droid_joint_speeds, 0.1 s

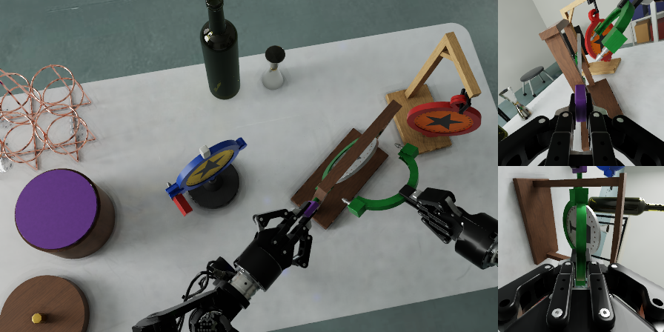R joints 18 -72 31 109 -22 4 10, 363 -264 194, 71 50 -49, 39 30 87, 13. L joints -35 0 -3 -68 -21 -17 -29, 374 -98 129, 65 -76 -9, -72 -57 -39, 13. Camera 202 34 1011, 29 -4 -96, -14 -99 0

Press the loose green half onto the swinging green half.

[0.00, 0.00, 0.00, 0.00, 0.00, 0.00, 0.00, 1.00, 0.05, 0.01, -0.14, 0.13, 0.65, 0.12, 0.03, 1.00]
